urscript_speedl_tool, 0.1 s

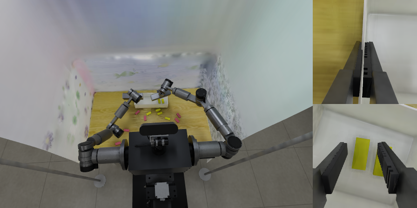R 24 1272 741, -6 93 36, 94 -6 32, 30. L -193 1277 728, -3 94 34, 100 2 3, 2. Camera 1338, 0 88 47, 100 0 0

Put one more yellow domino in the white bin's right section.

speedl(in_tool([0.018, 0.000, -0.051, 0.01, -0.01, -0.31]), a=5) # right
rq_move(164) # right
speedl(in_tool([0.000, 0.000, 0.000, 0.00, 0.00, 0.00]), a=5) # left
rq_move(255) # left
